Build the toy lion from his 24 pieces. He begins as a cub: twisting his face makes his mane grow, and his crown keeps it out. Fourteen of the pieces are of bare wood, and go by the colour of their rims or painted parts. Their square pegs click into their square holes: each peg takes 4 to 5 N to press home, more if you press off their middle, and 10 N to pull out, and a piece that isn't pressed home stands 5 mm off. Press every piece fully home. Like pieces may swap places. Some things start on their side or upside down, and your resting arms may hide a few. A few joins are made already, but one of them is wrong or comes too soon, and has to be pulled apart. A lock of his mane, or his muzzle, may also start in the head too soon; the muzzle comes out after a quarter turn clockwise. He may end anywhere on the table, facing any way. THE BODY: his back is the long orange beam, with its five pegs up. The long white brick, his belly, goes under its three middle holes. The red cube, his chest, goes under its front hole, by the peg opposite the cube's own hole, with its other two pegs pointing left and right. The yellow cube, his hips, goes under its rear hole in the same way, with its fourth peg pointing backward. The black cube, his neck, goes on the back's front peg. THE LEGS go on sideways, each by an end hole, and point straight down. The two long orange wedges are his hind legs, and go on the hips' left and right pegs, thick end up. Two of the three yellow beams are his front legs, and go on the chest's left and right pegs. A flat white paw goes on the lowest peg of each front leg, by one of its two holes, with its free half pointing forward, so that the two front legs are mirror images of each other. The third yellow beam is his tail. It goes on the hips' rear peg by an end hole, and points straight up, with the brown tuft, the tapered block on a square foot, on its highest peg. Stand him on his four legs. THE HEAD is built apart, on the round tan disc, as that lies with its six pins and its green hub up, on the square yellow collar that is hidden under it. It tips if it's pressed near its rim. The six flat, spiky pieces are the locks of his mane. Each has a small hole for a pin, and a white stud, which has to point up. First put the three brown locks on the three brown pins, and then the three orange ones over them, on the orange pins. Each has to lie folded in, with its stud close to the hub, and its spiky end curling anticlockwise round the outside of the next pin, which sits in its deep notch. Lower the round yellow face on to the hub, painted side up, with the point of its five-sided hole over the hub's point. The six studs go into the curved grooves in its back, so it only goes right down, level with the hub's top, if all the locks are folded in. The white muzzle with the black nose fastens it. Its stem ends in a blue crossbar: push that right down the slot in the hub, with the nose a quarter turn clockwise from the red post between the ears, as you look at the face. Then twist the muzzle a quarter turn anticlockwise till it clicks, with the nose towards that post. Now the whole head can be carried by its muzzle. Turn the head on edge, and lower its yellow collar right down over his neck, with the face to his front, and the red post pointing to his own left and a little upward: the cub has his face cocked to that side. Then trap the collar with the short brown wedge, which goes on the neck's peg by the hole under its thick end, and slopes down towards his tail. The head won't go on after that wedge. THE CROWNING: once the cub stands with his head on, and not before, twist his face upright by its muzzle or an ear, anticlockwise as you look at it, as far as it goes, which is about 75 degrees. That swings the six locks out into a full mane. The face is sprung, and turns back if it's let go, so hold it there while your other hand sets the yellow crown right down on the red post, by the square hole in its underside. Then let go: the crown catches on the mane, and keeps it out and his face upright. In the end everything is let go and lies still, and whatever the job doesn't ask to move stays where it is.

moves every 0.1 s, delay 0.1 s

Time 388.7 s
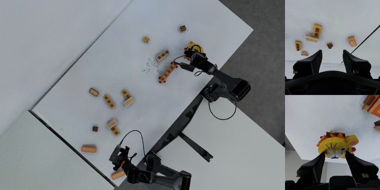C587 R584816333517586548406500534062 L456797180451580534449506414050

hold
R497484495501500500500
R493468490501500502500
R493461489501504504500
R495461489501508506500
R498475492500513507500
R500486495499517509500
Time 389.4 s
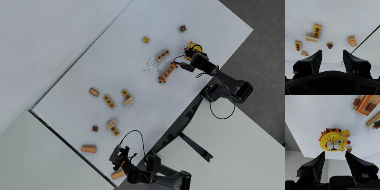C587 R582806331517586549408497539062 L456797180451580534449506414050

R499493497499519510500
R499496498500521511500
R499497499500522511500
R499498500500522511500
R499498500500522511500
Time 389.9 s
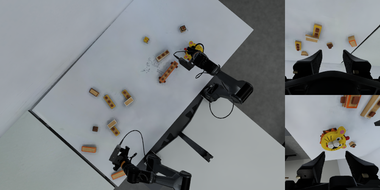C587 R582805329519588544422486561062 L456797180451580534449506414050

R499498500500522511500
R498498500500522511500
R498499500500522511500
R498499500500522511500
R498498500500522511500
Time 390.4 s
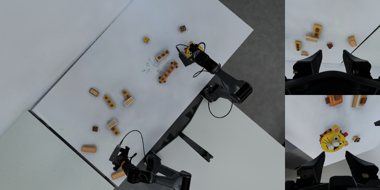C587 R582805329520590540446476581062 L456797180451580534449506414050

R498498500500522511500
R498498500500522510500
R497498500500522510500
R497497500500522510500
R497497500500523510500
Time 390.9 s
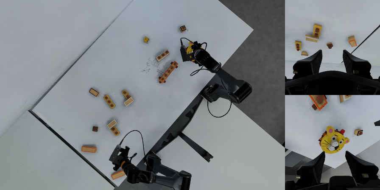C587 R581806329519592535475470592062 L456797180451580534449506414050

R498497501500523510500
R498498501500523510500
R498498501500522510500
R497497500499522510500
R496497501499522510500
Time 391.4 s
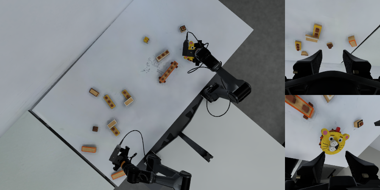C587 R581806330519594529508469595062 L456797180451580534449506414050

R496497501500523510500
R497497501500523510500
R497497501500523509500
R497497501500522509500
R497497501499522509500
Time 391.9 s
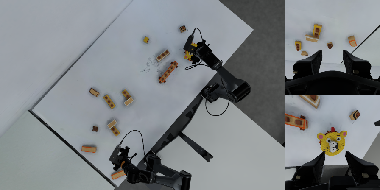C587 R580806330517596524539471587062 L456797180451580534449506414050

R497497501499523509500
R496496501499523509500
R496496501499523509500
R496496501499522509500
R496497501499522509500
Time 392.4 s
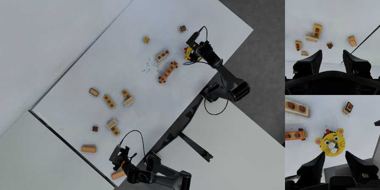C587 R580806331513597519567477571062 L456797180451580534449506414050

R497497501499523509500
R496496502499523509500
R496496502499523509500
R496496502499522509500
R496496502499522508500
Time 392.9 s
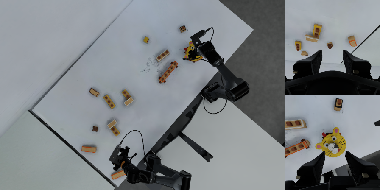C587 R579806332509599514587485547062 L456797180451580534449506414050

R496496502499522508500
R496496502499523508500
R496496502499523508500
R496495502499523508500
R496495503498522508500
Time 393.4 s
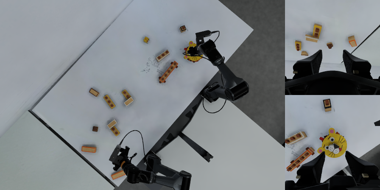C587 R579806334504599512598494517062 L456797180451580534449506414050

R496496503498522508500
R496496502498522508500
R496496502498522508500
R496495503498523508500
R496499502497521507500
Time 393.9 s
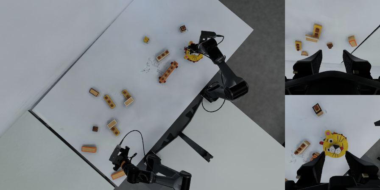C587 R579805335499600509599502486062 L456797180451580534449506414050

R496502501495519505500
R497506499494513502500
R498508498494507501500
R499508497495504500500
R499507496495502500500
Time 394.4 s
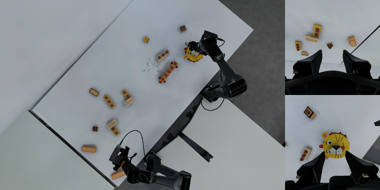C587 R579808336497600504594504466062 L456797180451580534449506414050

R499507495495502499500
R499508494495502499500
R500509494494502499500
R499507494495501499500
R499504495496500500500
